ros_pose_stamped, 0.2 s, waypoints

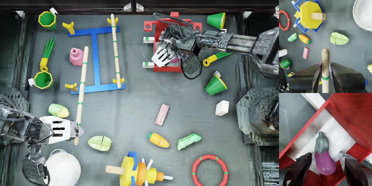R 229 -139 36, 13 -13 -98, 66 -73 18, 49. L -76 147 206, -3 -48 -88, 5 88 -48, 9. Camera -151 -21 908, 26 0 -97, 0 -100 0
right_pose: {position: {x: 0.2292, y: -0.1386, z: 0.0364}, orientation: {x: 0.929, y: 0.359, z: 0.036, w: 0.083}}
right_gripper: {position: 0.0494}
left_pose: {position: {x: -0.0762, y: 0.1467, z: 0.2058}, orientation: {x: -0.026, y: -0.969, z: 0.246, w: 0.008}}
left_gripper: {position: 0.0092}

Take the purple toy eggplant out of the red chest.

right_pose: {position: {x: 0.2285, y: -0.1392, z: 0.0359}, orientation: {x: 0.929, y: 0.358, z: 0.034, w: 0.084}}
right_gripper: {position: 0.0083}
left_pose: {position: {x: -0.0764, y: 0.1466, z: 0.2064}, orientation: {x: -0.026, y: -0.969, z: 0.246, w: 0.006}}
left_gripper: {position: 0.0000}
